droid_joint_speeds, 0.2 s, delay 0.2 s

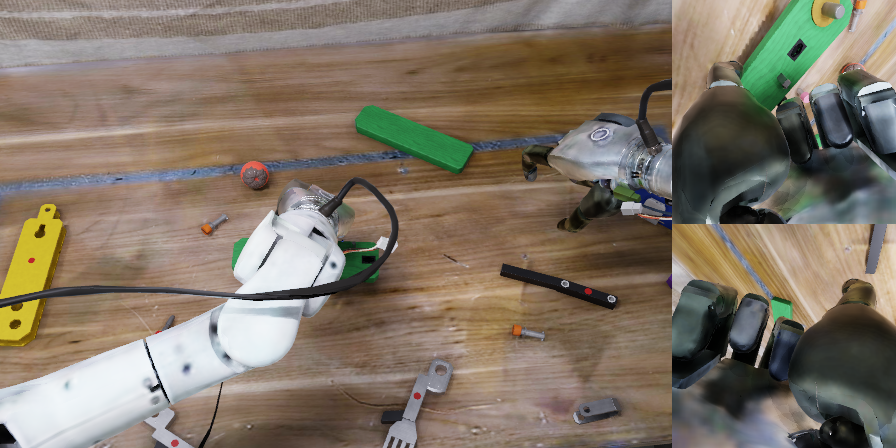R joints -54 -70 5 -112 -29 12 29, 538 -312 139, 20 5 -98, -94 -28 -20, 62, tips -17 -124 248, -16 -198 249, 5 -144 145, 30 -140 147, 46 -147 132. L joints 4 31 75 -109 66 37 -60, 539 -9 69, 8 27 -96, 98 -19 3, 52, tips -50 135 236, -50 199 234, -22 150 141, 1 149 140, 15 160 128. Camera 29 42 881, 57 -9 -82, -15 -99 0

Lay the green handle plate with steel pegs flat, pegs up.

[-0.01, 0.01, 0.00, 0.00, -0.01, 0.00, 0.00, 0.32, 0.000, 0.000, 0.000, 0.000, 0.000, 0.000, 0.000, 0.000, 0.000, 0.000, 0.000, 0.000, 0.000, 0.000, 0.000, 0.07, -0.07, 0.00, 0.13, -0.02, 0.05, 0.10, 0.94, 0.000, 0.000, 0.000, 0.000, 0.000, 0.000, 0.000, 0.000, 0.000, 0.000, 0.000, 0.000, 0.000, 0.000, 0.000]
